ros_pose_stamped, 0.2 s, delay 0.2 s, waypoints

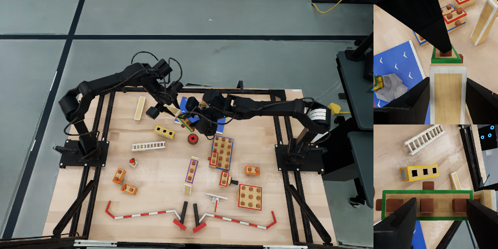R 109 18 180, 4 78 -63, 33 58 74, 45. L 143 75 196, -34 -59 -73, -79 60 -11, 31. Camera -307 13 1034, 42 1 -91, 2 -100 0
right_pose: {position: {x: 0.1090, y: 0.0184, z: 0.1803}, orientation: {x: -0.159, y: -0.889, z: -0.427, w: 0.054}}
right_gripper: {position: 0.0450}
left_pose: {position: {x: 0.1430, y: 0.0754, z: 0.1964}, orientation: {x: 0.396, y: -0.843, z: 0.207, w: 0.301}}
left_gripper: {position: 0.0313}

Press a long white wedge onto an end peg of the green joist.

right_pose: {position: {x: 0.1093, y: 0.0179, z: 0.1807}, orientation: {x: -0.162, y: -0.888, z: -0.427, w: 0.054}}
right_gripper: {position: 0.0000}
left_pose: {position: {x: 0.1405, y: 0.0713, z: 0.1913}, orientation: {x: 0.399, y: -0.843, z: 0.202, w: 0.298}}
left_gripper: {position: 0.0000}
